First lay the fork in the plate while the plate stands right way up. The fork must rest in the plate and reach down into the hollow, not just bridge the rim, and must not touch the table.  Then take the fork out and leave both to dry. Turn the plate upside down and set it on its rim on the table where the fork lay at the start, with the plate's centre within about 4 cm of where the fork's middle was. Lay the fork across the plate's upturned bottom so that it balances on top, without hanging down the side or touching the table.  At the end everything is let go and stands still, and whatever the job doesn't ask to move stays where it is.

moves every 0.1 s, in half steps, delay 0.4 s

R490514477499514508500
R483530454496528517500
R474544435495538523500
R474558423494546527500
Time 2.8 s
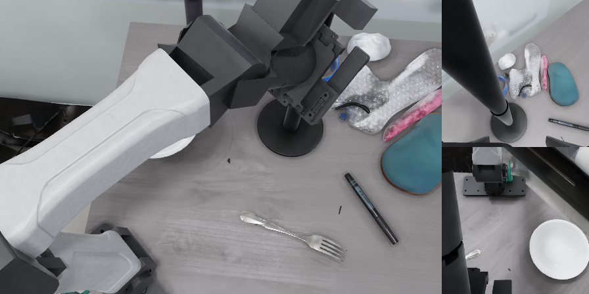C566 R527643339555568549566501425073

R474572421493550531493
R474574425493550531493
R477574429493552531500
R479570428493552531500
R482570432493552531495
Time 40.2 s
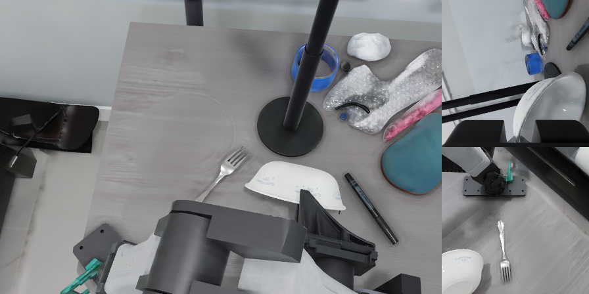C566 R529666305517517597484598485016

R489560467463486498525
R486556474466488505514
R483556480467490509518
R481556485467492511508
R480556489468494513506
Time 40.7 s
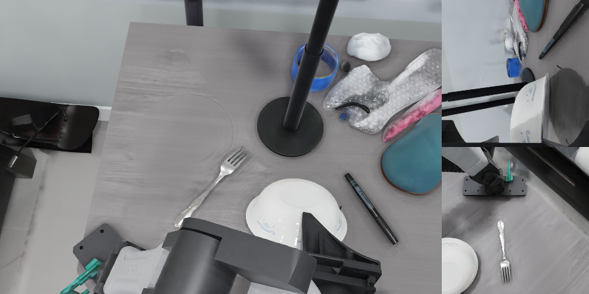C566 R529676298516533593493595468060

R480554491470494513500
R480538473471494510500
R479524453473494508500
R481516442473492506500
R486514437472492500500
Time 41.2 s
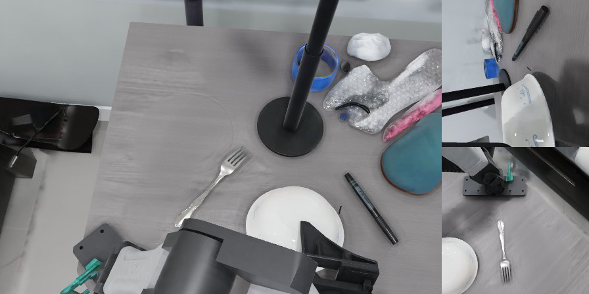C566 R528686296515544588491590457074

R495516442471488496500
R495514456475488496500
R496512460477488497500
R494510462480490499500
R496512460479490497500
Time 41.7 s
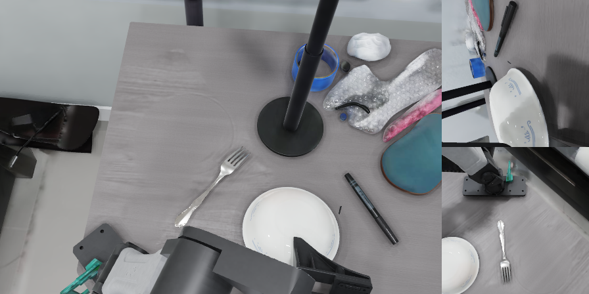C566 R525688289513552584485585449074

R494512462479490497500
R494512462480488499500
R494510462480488499500
R497512464482488499500
R495512470484490498500
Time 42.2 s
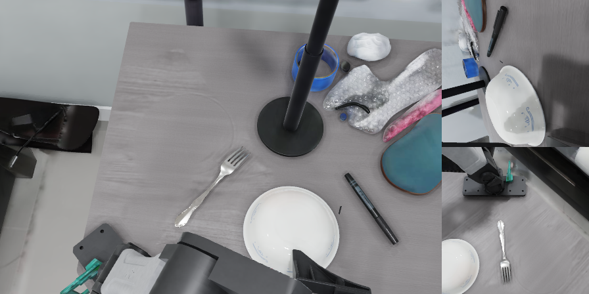C566 R525688285513556582485583446074

R494512477484490498500
R495512481486490498500
R495510481486490498500
R495510483486490498500
R498508484488490500500
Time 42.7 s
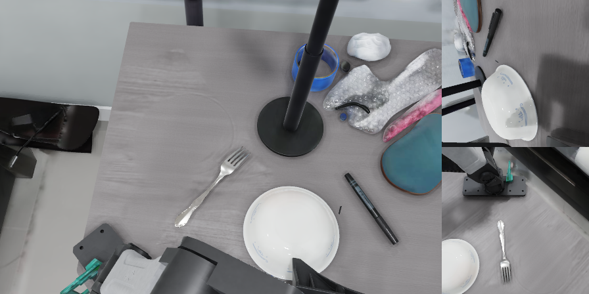C566 R525688282512558580485581443074

R498506488492494499500
R499504494494496501500
hold
hold
hold
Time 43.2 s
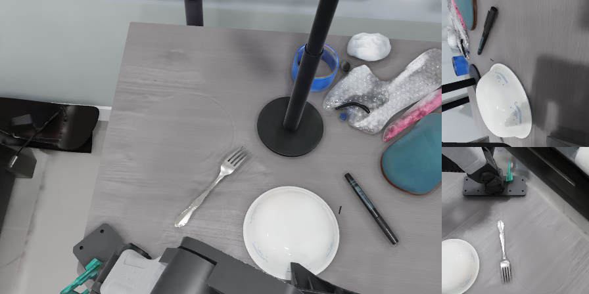C566 R525689280510562577488578439074

hold
hold
R495462507493490493496
R489424510484480486495
R475428522472472476495
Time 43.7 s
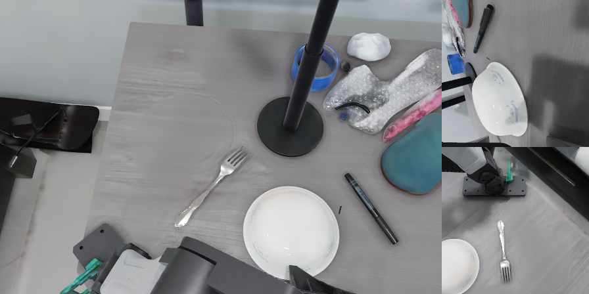C566 R524690279509564576488577437074

R468448531467468467500
R450476544467466471495
R433498551469466481500
R429506551469468482500
R433506551467470483500
R435508552467472483494
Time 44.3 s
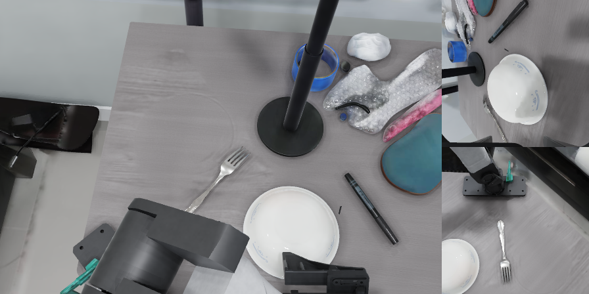C566 R520678285506573568508567426063

R437510552467474485494
R439514554467476485493
R441518553467478485500
R443522553467480485494
R445526551468482487500
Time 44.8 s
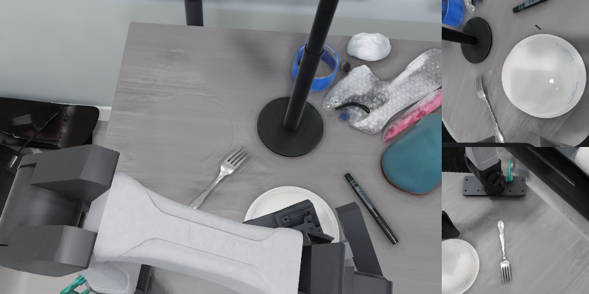C566 R508678297504585552539546421051

R449528550465484485495
R453530550465486483500
R459540549465490481493
R468548541469494481500
R477546522474500488500
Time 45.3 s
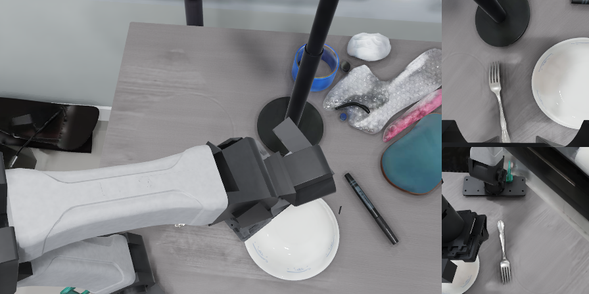C566 R498681313507594534567521429045

R488552500479506493496
R499554492487508496494
R497554490490506500500
R490550489492504503500
R489542492494502503500
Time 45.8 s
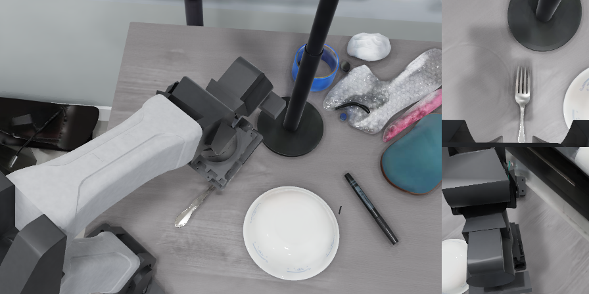C566 R494686323514596522576504435036

R489536492
R487534492
R487532492
R484532490
R486532490
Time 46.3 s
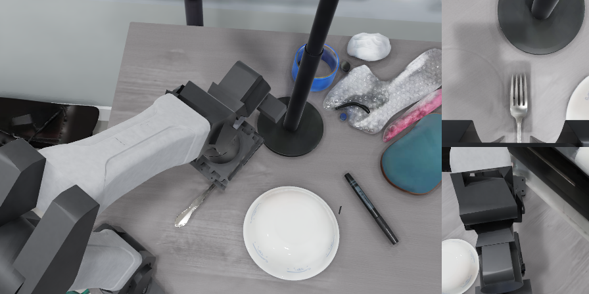C566 R495693324517597520574501433031

R484528488
R484522486
R484518486
R484516488
R484516488
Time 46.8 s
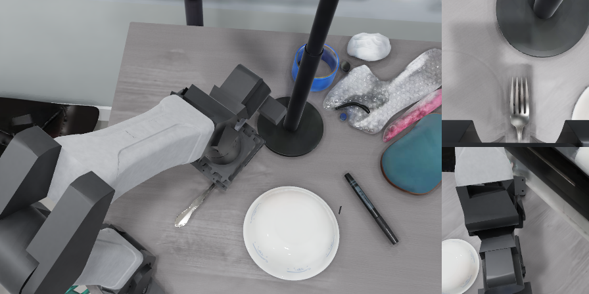C566 R496697325517597519574501433031

R484516488
R488512490
R495504495
R498502498
hold
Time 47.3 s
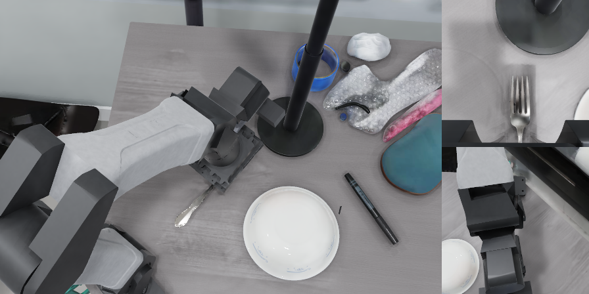C566 R495698323516597518574501433031

R498502498
R498502498
R498502498
R498502498
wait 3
R498502498
R498502500498500500487
R500500502498500500486
R500500500498500500477
R500500502500500502487
hold
hold
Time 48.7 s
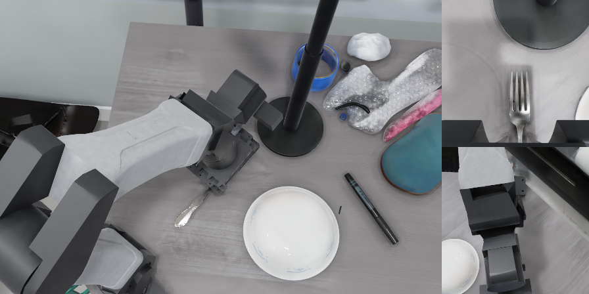C566 R495699323517597517574499432013

hold
R500464502
R500430502
R513398504506498497497
R537374519520498485496
R559390505527498478496
R570414481527498476496
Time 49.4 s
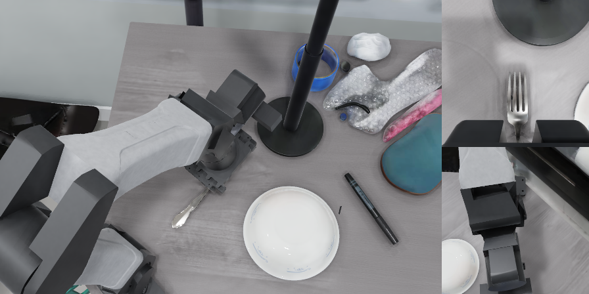C566 R492697319512599511574498432004

R566436466521496477496
R567446463517490481496
R573452463514488484496
R575456464512488484496
R583458471506486487496
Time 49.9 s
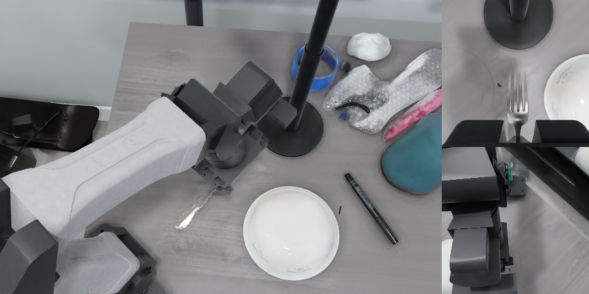C566 R500682316521596519571499429004

R585466477501486494496
R584472479499486496496
R565472486501488494496
R553482490501490494496
R548488495501492494496
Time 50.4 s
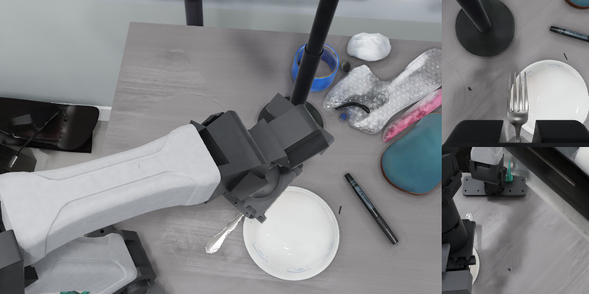C566 R514679306523595522571499430004

R546494495499494496496
R546490497501496494496
R546486499501496492496
R546482499502498490496
R544482499502498490496
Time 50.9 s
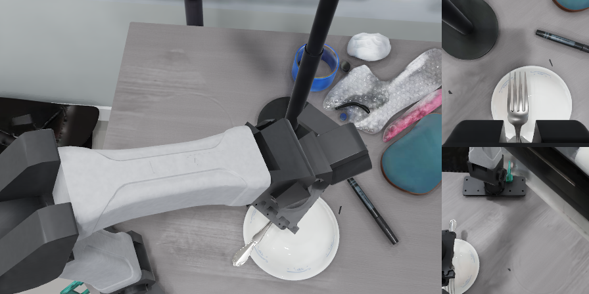C566 R519682303518596520574500432004

R544484497502498490496
R544484497501498492496
R540482498501498492496
R536476500502498490496
R533474501502500488496
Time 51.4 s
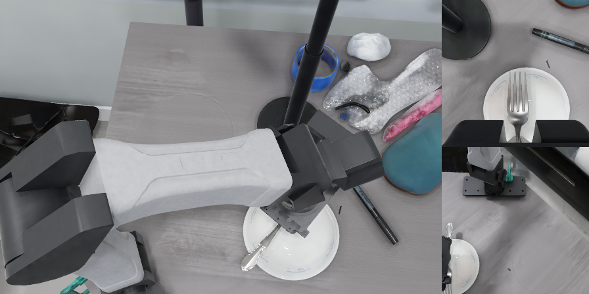C566 R522685302517597519574500433004

R533472501502500488496
R533474501502500488496
R531474501502500490496
R526478500503500491496
R516486498
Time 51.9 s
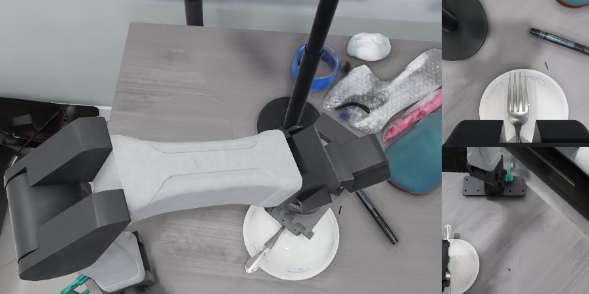C566 R523685302516597519574500433004

R504494499
R500498500
hold
hold
R500512500499500506496
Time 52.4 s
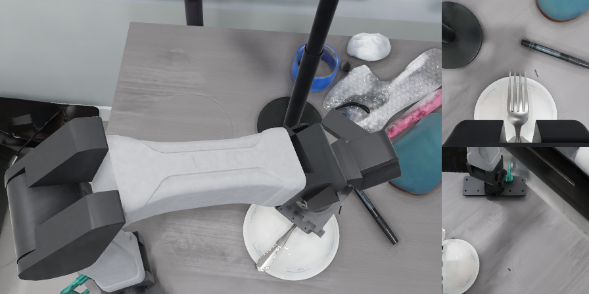C566 R527682302520596520574498433004

R500526500498500510496
R498530500496500513496
R496526501498500510496
R498512500
R500504502
R500500502500500500514
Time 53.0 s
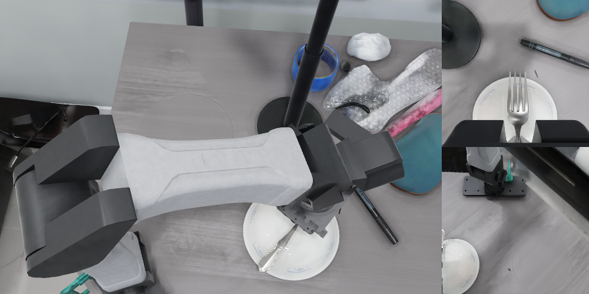C566 R527685302517597518575500433004

R500500502500500500510
R498476498501500496532
R497452496504500489519
R490426489502500490520
R489408483503500491507
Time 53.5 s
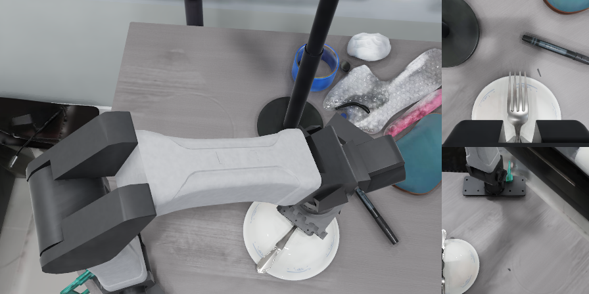C566 R527686302515597518575501433018

R487402482502500498514
R485404478500500502509
R490438487502498500505
R499468496
R496492501
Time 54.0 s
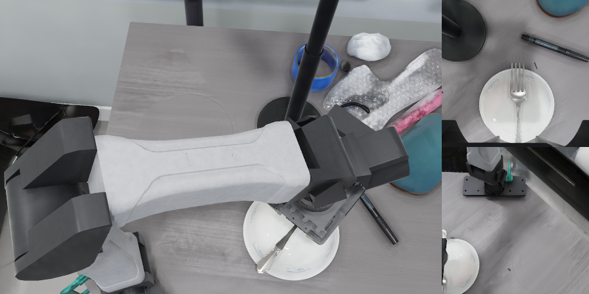C566 R525673299515597518574500433050

R492496501
R494496501
R494496501
R494496501
R496496501
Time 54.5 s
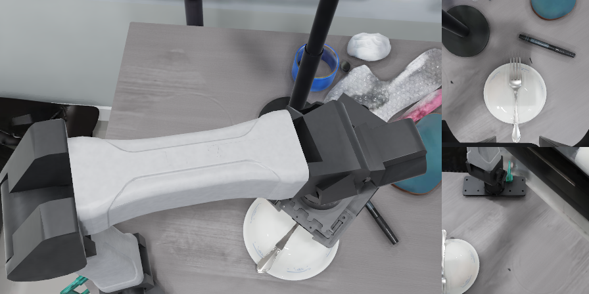C566 R524665297515597518575500433055

R496498501
hold
hold
hold
hold
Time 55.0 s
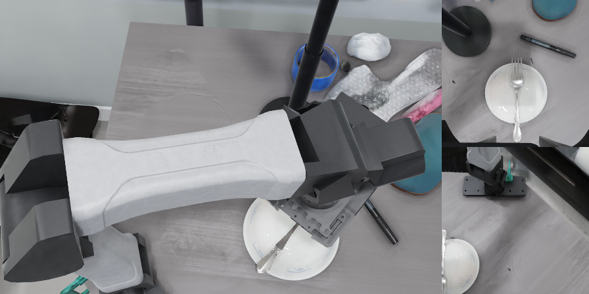C566 R524665298516597519575501434055

hold
hold
hold
hold
hold
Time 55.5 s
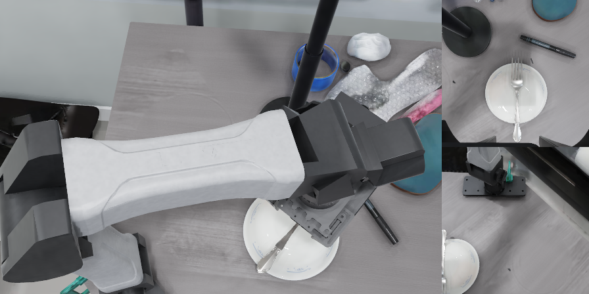C566 R524665298516597519575501434055

hold
hold
hold
hold
hold
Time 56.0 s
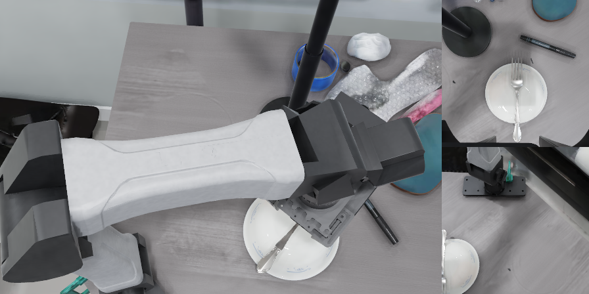C566 R524665298516597519575501434055

hold
hold
hold
hold
hold
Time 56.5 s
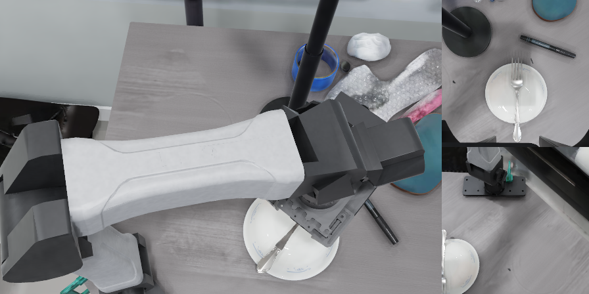C566 R524665298516597519575501434055

done
